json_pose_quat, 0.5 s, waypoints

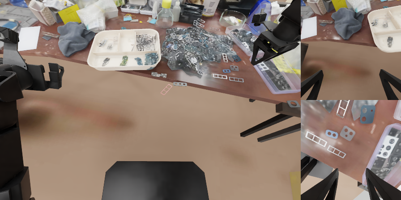R 559 -339 87, 0 0 -100, 38 -93 0, 47. L 499 349 109, 83 10 -55, 1 -99 -16, 99. Base. Camera 219 26 408, 50 0 -87, 0 -100 0
{"right": {"position": [0.559, -0.339, 0.087], "rotation": [0.001, 0.982, 0.191, -0.002], "gripper": 0.047}, "left": {"position": [0.499, 0.349, 0.109], "rotation": [0.073, -0.878, 0.034, -0.471], "gripper": 0.099}, "base": [0.000, 0.000, 0.000]}

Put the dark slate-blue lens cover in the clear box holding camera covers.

{"right": {"rotation": [0.001, 0.980, 0.197, -0.005], "gripper": 0.048}, "left": {"rotation": [0.069, -0.878, 0.036, -0.472]}, "base": [0.024, -0.005, 0.007]}
